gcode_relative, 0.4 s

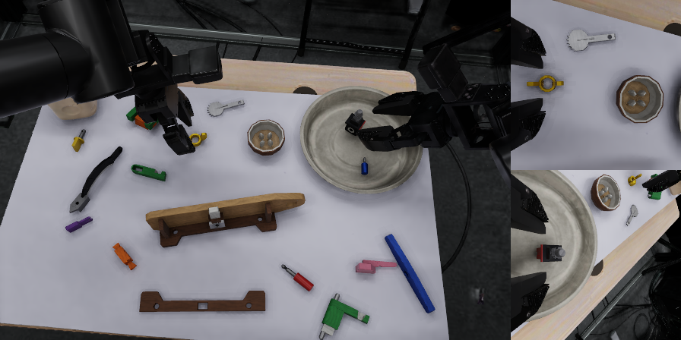R 576 -166 82, 36 61 -71, 86 -52 -1, 52. L 539 179 58, 4 -24 -97, -98 -18 0, 41. Camera 155 21 759, 41 3 -91, 7 -100 0

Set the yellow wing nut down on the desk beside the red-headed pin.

T1 G91 G1 X0.0 Y0.0 Z0.0 A0.0 B0.0 C0.0 S50.9
T2 G91 G1 X-0.1 Y-1.9 Z-6.5 A0.5 B0.0 C0.7 S40.4
